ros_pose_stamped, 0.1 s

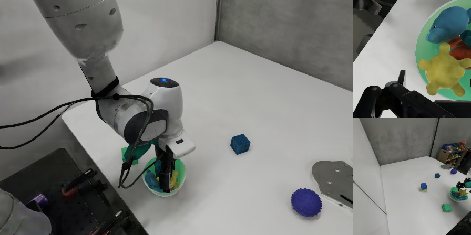R 393 -100 103, -14 -11 -98, 77 61 -17, 88. Camera 174 -404 728, 48 55 -68, 73 -68 -4
pose: {position: {x: 0.3927, y: -0.0997, z: 0.1034}, orientation: {x: -0.434, y: -0.897, z: 0.078, w: 0.039}}
gripper: {position: 0.0878}

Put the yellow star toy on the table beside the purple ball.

pose: {position: {x: 0.3966, y: -0.0956, z: 0.0960}, orientation: {x: -0.439, y: -0.896, z: 0.065, w: 0.033}}
